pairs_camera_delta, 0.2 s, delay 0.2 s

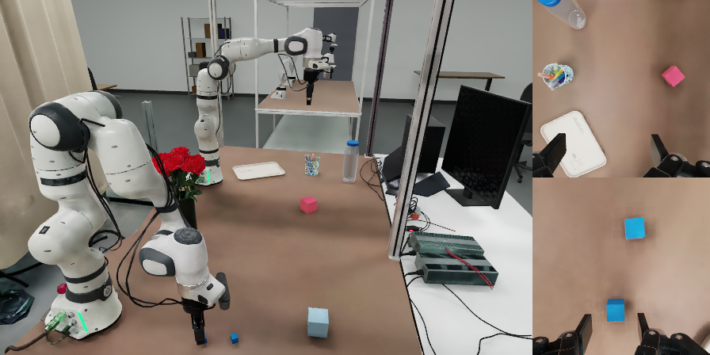R -199 466 985, 0 91 41, 27 40 -88, 53. L 222 -385 1706, -1 90 44, -16 43 -89, 89. Camera 868, 0 -91 -42

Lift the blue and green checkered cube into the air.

R: position x=+8 y=+9 z=+5 rotation rx=+0.4 ry=+0.1 rz=+0.4 grip=+1
